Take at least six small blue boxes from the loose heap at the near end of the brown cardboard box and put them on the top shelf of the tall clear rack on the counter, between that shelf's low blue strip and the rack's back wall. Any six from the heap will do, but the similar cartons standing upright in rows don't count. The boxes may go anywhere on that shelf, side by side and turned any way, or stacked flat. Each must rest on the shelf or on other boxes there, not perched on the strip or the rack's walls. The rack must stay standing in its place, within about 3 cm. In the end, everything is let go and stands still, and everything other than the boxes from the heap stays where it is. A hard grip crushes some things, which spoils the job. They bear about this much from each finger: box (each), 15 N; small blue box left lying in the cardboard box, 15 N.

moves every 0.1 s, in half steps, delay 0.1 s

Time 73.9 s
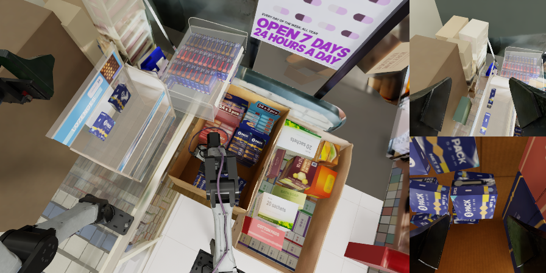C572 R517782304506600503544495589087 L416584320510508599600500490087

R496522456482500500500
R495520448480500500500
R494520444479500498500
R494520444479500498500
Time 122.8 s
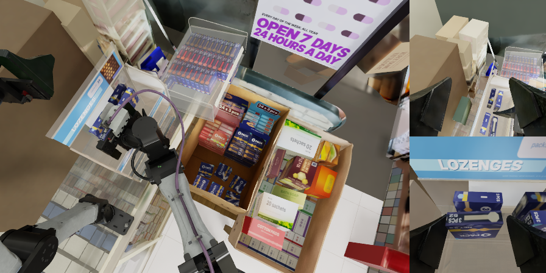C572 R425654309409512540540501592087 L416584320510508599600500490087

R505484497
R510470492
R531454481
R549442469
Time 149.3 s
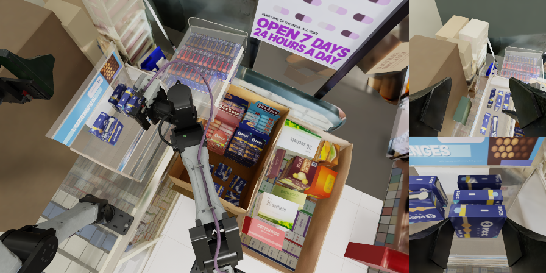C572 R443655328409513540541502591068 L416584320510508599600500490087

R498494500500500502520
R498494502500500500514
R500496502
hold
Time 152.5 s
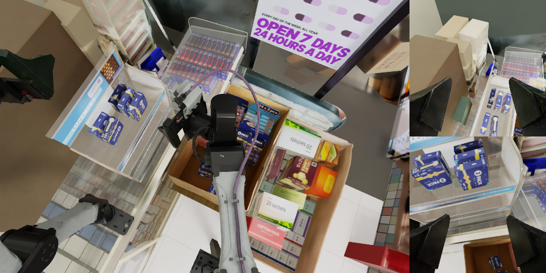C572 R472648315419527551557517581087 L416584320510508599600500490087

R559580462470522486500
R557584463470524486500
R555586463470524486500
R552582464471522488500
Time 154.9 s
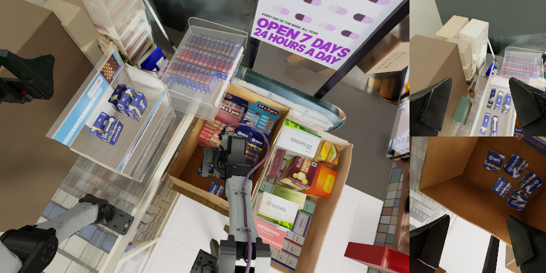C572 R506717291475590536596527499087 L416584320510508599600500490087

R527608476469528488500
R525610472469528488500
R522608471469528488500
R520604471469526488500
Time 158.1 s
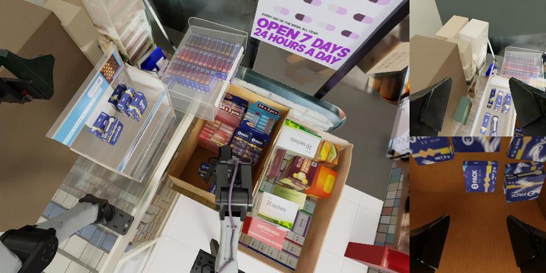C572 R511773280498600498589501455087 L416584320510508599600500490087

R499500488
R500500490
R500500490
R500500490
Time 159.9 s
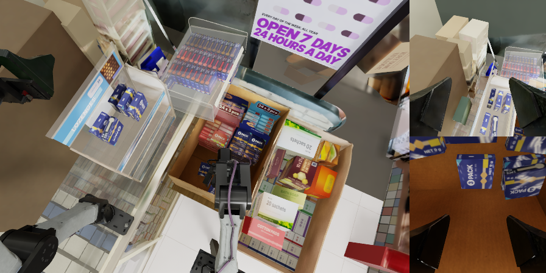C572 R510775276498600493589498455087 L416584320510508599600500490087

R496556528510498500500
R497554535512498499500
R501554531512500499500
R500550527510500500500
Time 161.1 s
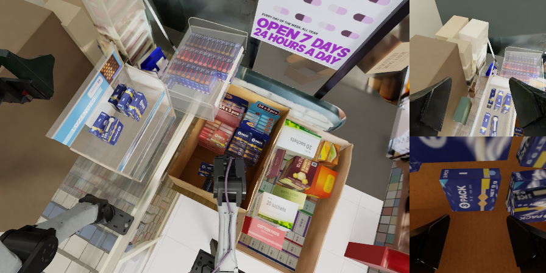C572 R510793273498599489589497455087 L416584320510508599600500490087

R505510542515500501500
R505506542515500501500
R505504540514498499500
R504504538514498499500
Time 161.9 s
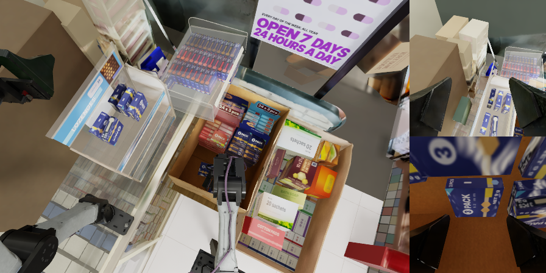C572 R510794275498600492589498455087 L416584320510508599600500490087

R504504528510500500500
R505504521508500500500
R503502514
hold
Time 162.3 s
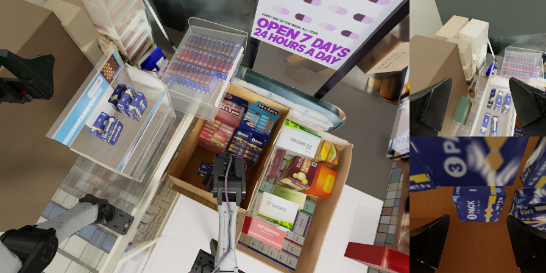C572 R510794278499600496589500455087 L416584320510508599600500490087

hold
R501500496
R499500496
hold
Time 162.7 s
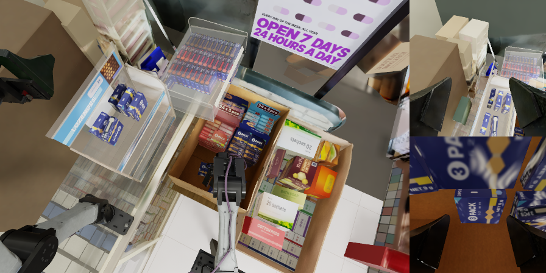C572 R510795279499600497590500456087 L416584320510508599600500490087

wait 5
R506504501
R511508506
R510516508
R510518510
R507512505
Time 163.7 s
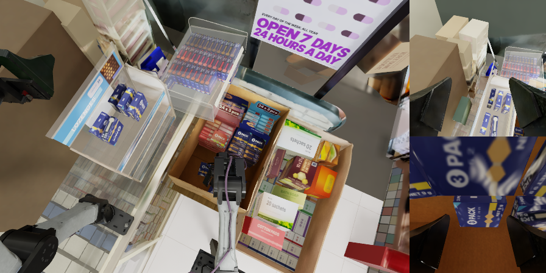C572 R510797280499600497590500456087 L416584320510508599600500490087

R504512501
R504512501
R505514503
R504514501
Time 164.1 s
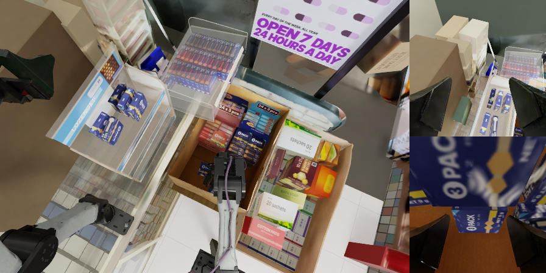C572 R511799280498600497590500457087 L416584320510508599600500490087

R505514503
R505508505
R506504507
R506502507
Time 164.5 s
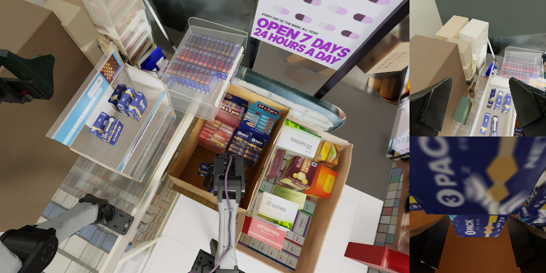C572 R510801279498600496590500457087 L416584320510508599600500490087

R506502507
R506502507
R506502507
R505502505
R503502503
hold
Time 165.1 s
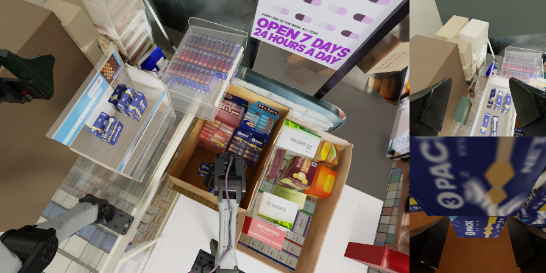C572 R511801280498600496590500456087 L416584320510508599600500490087

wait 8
R502502502500502500495
R502502500500502500495
R500502500500500500494
R500502498500500500494
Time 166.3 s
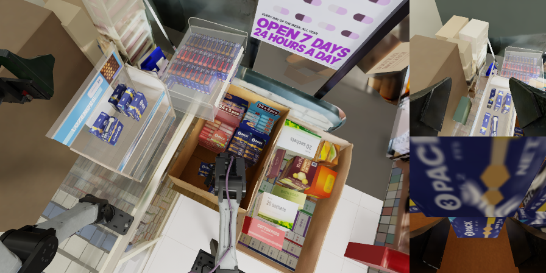C572 R511801280498600496590500456083 L416584320510508599600500490087

R498502498500500500495
R498502498500500500494
R497502497500500500494
R497502497500500500494
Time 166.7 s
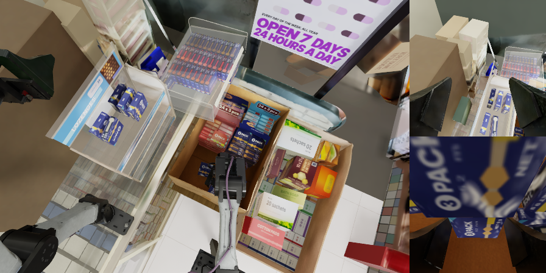C572 R511801280498600496590500456076 L416584320510508599600500490087

R497502497500500500494
R497502497500500500494
R497502497500500500494
R497502497500500500494
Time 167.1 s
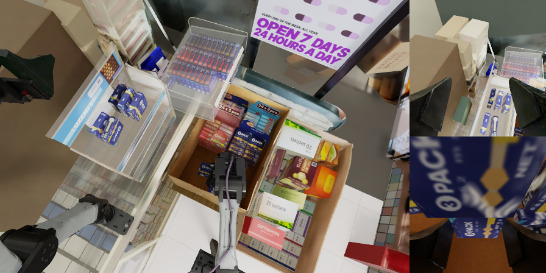C572 R511801280498600496590500456068 L416584320510508599600500490087

R497502497500500500494
R497502497500500500495
R497502497500500500507
R497502495
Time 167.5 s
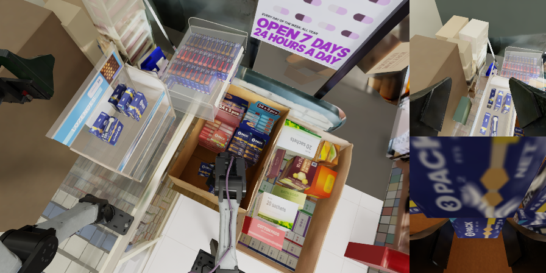C572 R511801280498600496590500456068 L416584320510508599600500490087

R497502497
R497502497
R497502497
R499502496
R499502496
R499502496
R497502497
R497502497
R499502496
R499502496
R497502497
R497502497
R497500497
R498498498
R497492505
R498484511
R499472513
R499458515
R498446519
R498432519
R499412523
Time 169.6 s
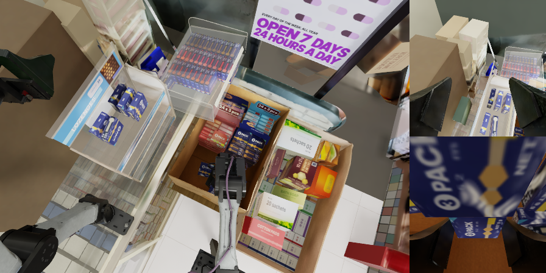C572 R511801279498600496590500455068 L416584320510508599600500490087

R501392531
R499380533
R499378525
R501380512
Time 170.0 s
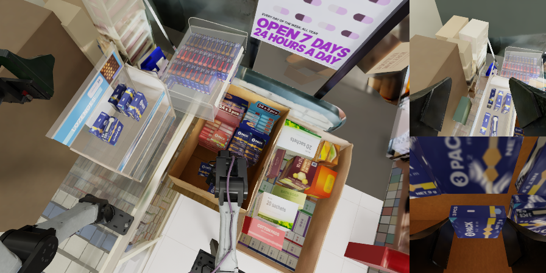C572 R512790283499600500589501455068 L416584320510508599600500490087

R500382502492498502500
R502382500492498502500
R505380505494498501500
R509360514503490503500
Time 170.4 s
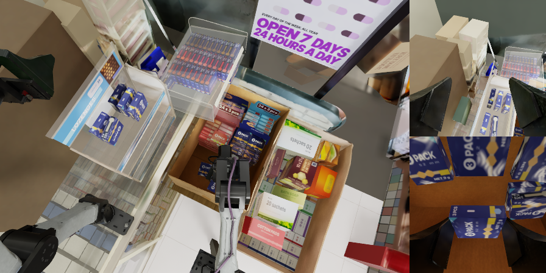C572 R512779285499600500589501455068 L416584320510508599600500490087

R513340522510484506500
R513328524521474510500
R510328527529466512500
R497336513534462515500
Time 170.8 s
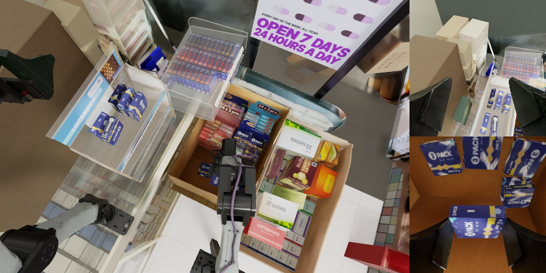C572 R514762290498600509591505460068 L416584320510508599600500490087

R484344503536458517500
R471346500539456518500
R466344505545456517500
R460342507547456518500
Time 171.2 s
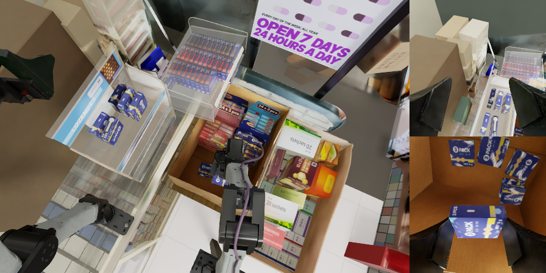C572 R514743290490597524596516476068 L416584320510508599600500490087

R458340503551456518500
R454342504551456518500
R453344502551456518500
R449346503551454518500
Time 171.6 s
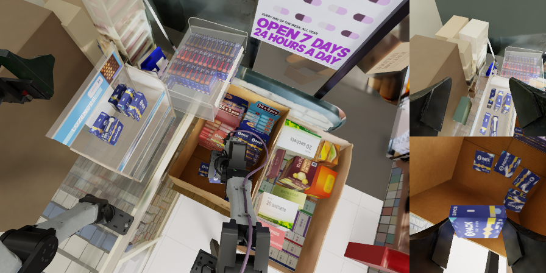C572 R509721292477587544597526500068 L416584320510508599600500490087

R446348495551454518500
R442352488549454518500
R437352483549454516500
R432354480547454516500
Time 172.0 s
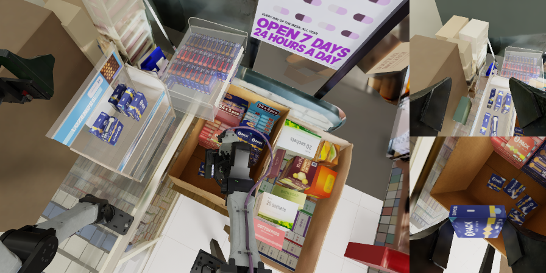C572 R504704294465575557594529520068 L416584320510508599600500490087

R427354477547454516500
R424354478549452516500
R418348479552452515500
R413340484557450516500
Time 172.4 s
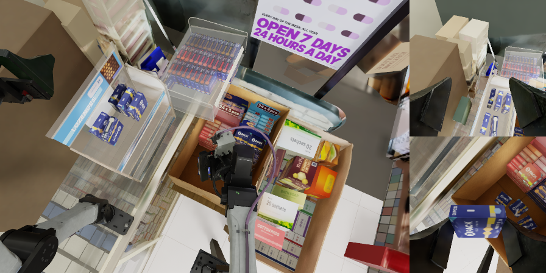C572 R496687293449559563586530541068 L416584320510508599600500490087

R430366489548462512500
R432356496552462511500
R428346497558460512500
R438360497553466509500
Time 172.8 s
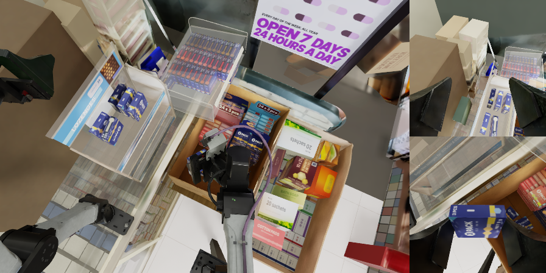C572 R487677293438548562578529556068 L416584320510508599600500490087

R433346494560464512500
R425338492562462513500
R434356490555466510500
R428344487560464512500
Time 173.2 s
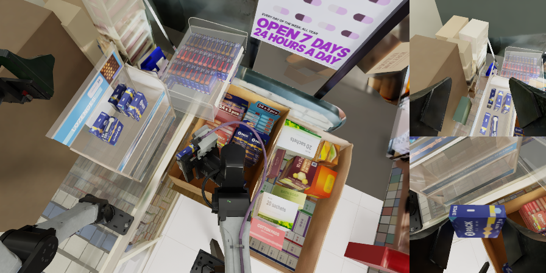C572 R480668294430537560570523567068 L416584320510508599600500490087

R422342488560464513500
R433358486554468513500
R425354486556466514500
R414362492556466514500
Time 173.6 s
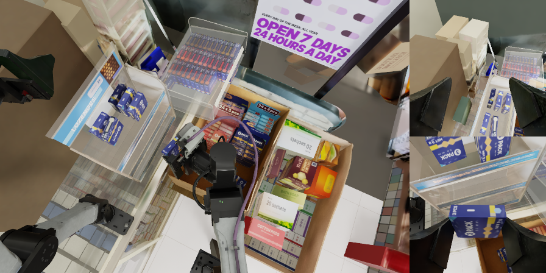C572 R471655296420522556560512579068 L416584320510508599600500490087

R391358499561460515500
R417380496550468514500
R426396498543476511500
R428404497537482510500
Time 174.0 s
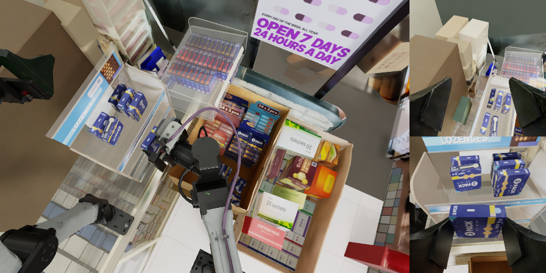C572 R458647299413510548548502588068 L416584320510508599600500490087

R418404501537482510500
R414416509531488510500
R420428517524494507500
R437432514522498506500
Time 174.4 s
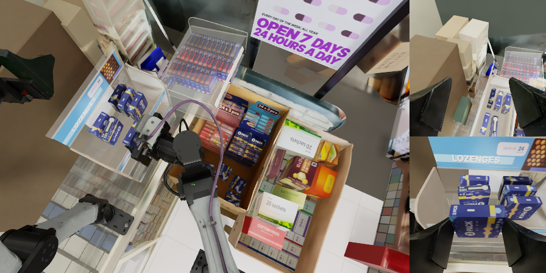C572 R444644302409505541541496591068 L416584320510508599600500490087

R443444512517500504500
R447456511513500503500
R455474510509500502500
R466490503504500499500
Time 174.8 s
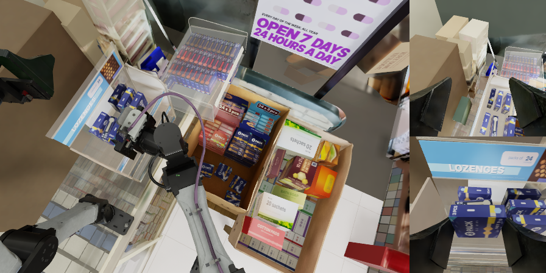C572 R435646306409507540540497591068 L416584320510508599600500490087

R483482496
R492478492504500501500
R495480487504498501500
R495486485502498500500
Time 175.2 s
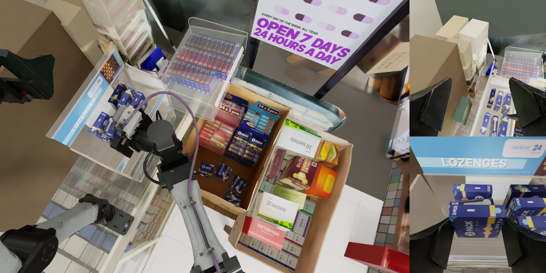C572 R434650308410509542542499591068 L416584320510508599600500490087

R494490483
R494494483500496498500
R494498481
R493500479498496498500
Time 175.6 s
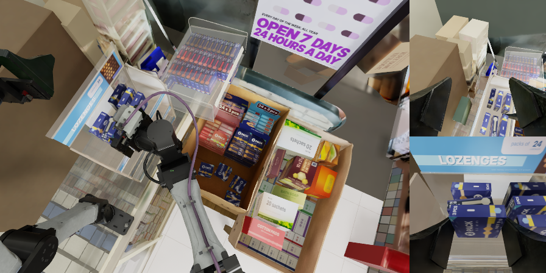C572 R434652308410510542542500591068 L416584320510508599600500490087

R495500479
R495498479498496498500
R495496479
R495492479
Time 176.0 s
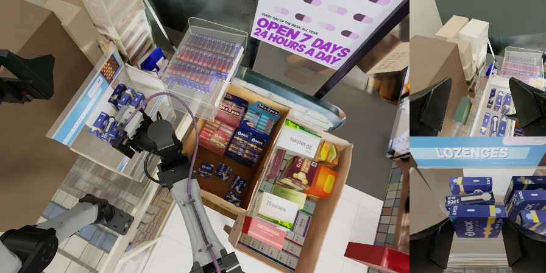C572 R434654308410512542542501591068 L416584320510508599600500490087

R495488479
R494484481
R494482481
R494482481
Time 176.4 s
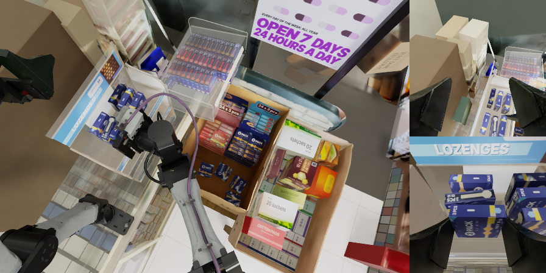C572 R434655308410513542542502591068 L416584320510508599600500490087

R494480481
R496480480
R499480484
R501480487
R501482487
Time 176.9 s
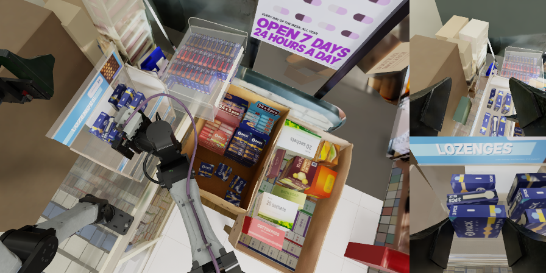C572 R433656307410513541542502591068 L416584320510508599600500490087

R502482489
R503484493
R502486498
R500494500
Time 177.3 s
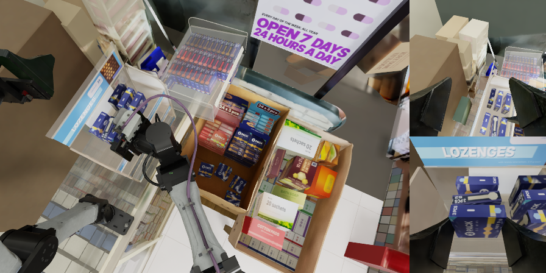C572 R433653305410513541541502591068 L416584320510508599600500490087

hold
hold
hold
R500500502500498500520
R500500502500498500520
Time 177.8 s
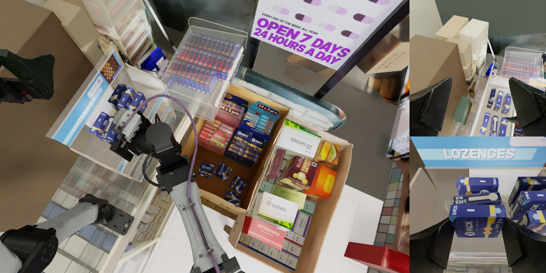C572 R433653305410513541541502591074 L416584320510508599600500490087

R500500502500500500514
hold
hold
hold
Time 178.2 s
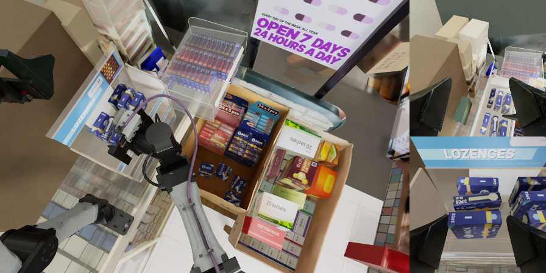C572 R433653305410513541541502591087 L416584320510508599600500490087

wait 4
R504484499
R507468496
R518446488
R531424481
R549424473
R567432471
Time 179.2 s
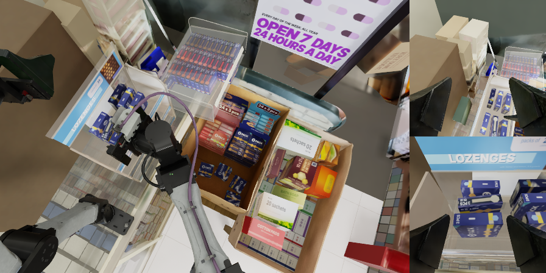C572 R436647303409513540541503591087 L416584320510508599600500490087

R579452466
R582474464
R559496469
R552510468495496495500
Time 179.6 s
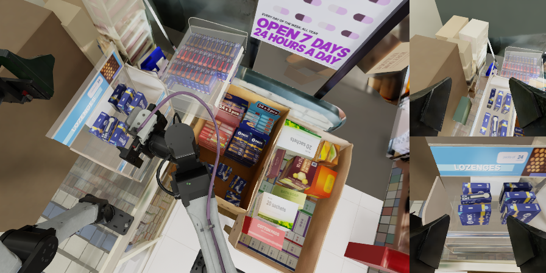C572 R448637300410510542543500591087 L416584320510508599600500490087

R545514472493496495500
R544516476493496495500
R542510477
R533508474
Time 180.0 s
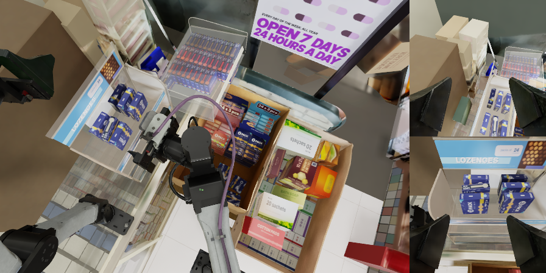C572 R454637297410511541542500591087 L416584320510508599600500490087

R531510475
R524512480
R521512485
R519514486
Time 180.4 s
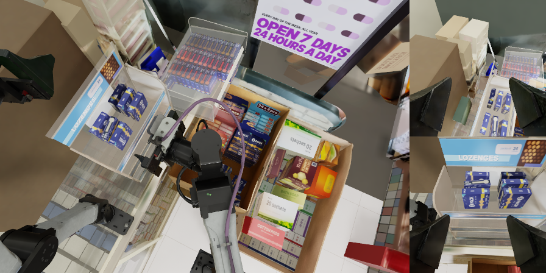C572 R458636295409511540540500591087 L416584320510508599600500490087

R521514485
R521514485
R520512487
R520512487
